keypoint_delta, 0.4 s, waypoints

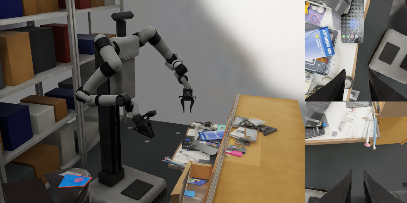R -5 757 1541, 65 70 -30, -41 -2 -91, 17. L 206 712 1782, -3 95 -31, -99 1 12, 33. Base. Camera 862, 0 34 94, 100 0 0

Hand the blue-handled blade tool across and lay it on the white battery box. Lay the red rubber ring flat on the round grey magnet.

R500500500502500504498500496 L500500500496500501504500499 B519506490
